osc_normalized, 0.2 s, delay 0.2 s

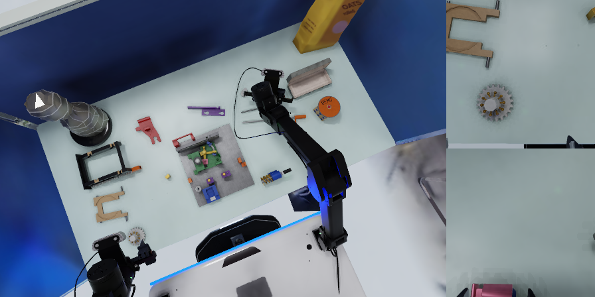R 568 -332 19, 59 -39 -71, -54 -84 2, 37. L 230 272 194, 47 -1 -88, -2 -100 0, 79. Camera 284 -35 968, 14 -6 -99, -37 -93 0

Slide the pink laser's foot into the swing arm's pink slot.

[0.000, 0.000, 0.002, -0.002, -0.009, 0.010, 1.00, 0.000, 0.000, 0.000, 0.000, 0.000, 0.000, -0.80]
